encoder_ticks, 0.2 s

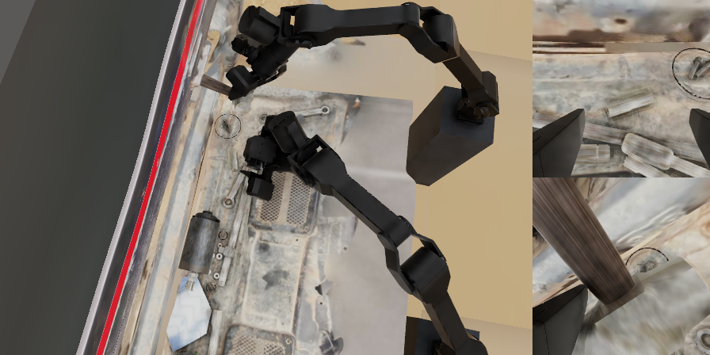R joints 7 134 120 -40 -19 44, 581 -179 154, 52 39 -76, -33 -73 -60, 70. L joints -38 141 119 -25 -22 -30, 532 -35 113, 73 -10 -68, -4 -99 10, 66. Camera 426 260 1036, 6 -27 -96, -98 -21 0
2123,3569,3413,1596,1828,2545,70,1612,3648,3402,1758,1801,1710,66

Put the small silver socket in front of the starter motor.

2124,3559,3412,1604,1832,2548,50,1612,3700,3450,1759,1800,1685,65
